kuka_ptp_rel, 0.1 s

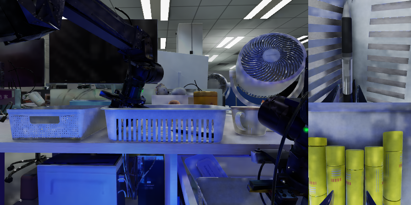R joints 12 109 28 10 4 15, 270 -247 -113, 30 0 -95, -3 -100 -1, 33. L joints -32 152 144 -77 -26 -24, 480 91 23, 27 33 -90, -6 -93 -36, 19. Camera -31 -9 103, 100 1 -2, 1 -100 0

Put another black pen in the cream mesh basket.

R: PTP_REL {A1 -0.03, A2 -1.60, A3 0.01, A4 -1.66, A5 0.08, A6 -0.08}
R: GRIP(33.6)
L: PTP_REL {A1 -0.06, A2 -0.69, A3 -1.51, A4 0.97, A5 -0.13, A6 0.16}
L: GRIP(0.0)
